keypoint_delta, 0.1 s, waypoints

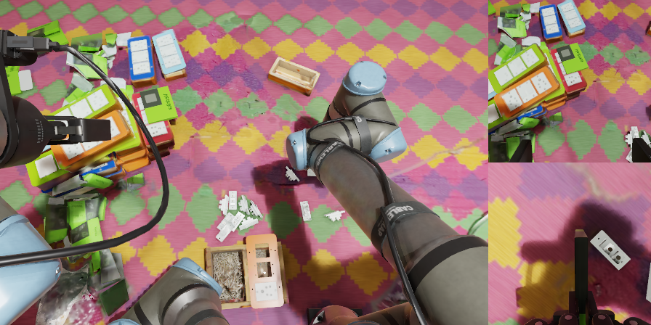R 236 781 385, 0 100 0, -74 0 -67, 9. L -252 383 213, -2 87 50, 100 2 1, 87. Camera 874, 0 92 39, 100 0 0

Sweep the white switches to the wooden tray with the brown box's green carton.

R468502470492500494506500506 L500500500
